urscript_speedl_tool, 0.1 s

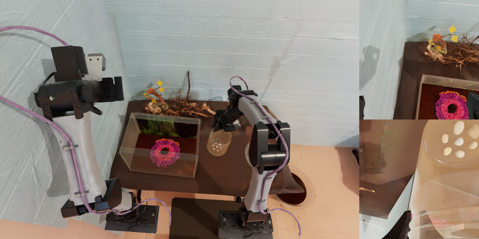R 165 794 466, -45 89 -3, 28 11 -95, 8. L -235 457 416, -3 69 72, 100 -1 5, 90. Camera 914, 0 84 55, 100 0 0

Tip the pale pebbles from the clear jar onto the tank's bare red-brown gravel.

speedl(in_tool([-0.032, -0.001, -0.063, -0.02, -0.01, 0.01]), a=5) # right
rq_move(244) # right
speedl(in_tool([0.000, 0.000, 0.000, 0.00, 0.00, 0.00]), a=5) # left
rq_move(0) # left
